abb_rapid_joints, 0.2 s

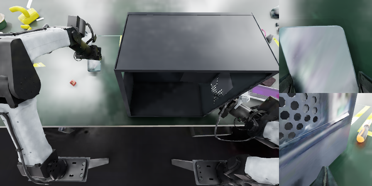R joints -32 93 14 41 -65 -35, 296 -316 66, 76 59 -26, 62 -79 0, 0. L joints -4 130 101 -35 0 0, 535 273 37, 43 -3 -90, -8 -100 0, 77. Camera 54 6 554, 45 1 -89, 2 -100 0
T_ROB_R: MoveAbsJ [-32.3,93.1,14.3,40.6,-65.4,-35.3], vmax, fine, tool0;
T_ROB_R: g_MoveTo 0.0;
T_ROB_L: MoveAbsJ [-4.2,129.7,100.8,-35.4,0.2,0.4], vmax, fine, tool0;
T_ROB_L: g_MoveTo 76.9;

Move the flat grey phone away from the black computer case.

T_ROB_R: MoveAbsJ [-30.4,93.3,14.6,39.8,-64.5,-34.6], vmax, fine, tool0;
T_ROB_L: MoveAbsJ [-1.2,128.3,97.8,-33.7,1.6,2.8], vmax, fine, tool0;
T_ROB_L: g_MoveTo 72.1;
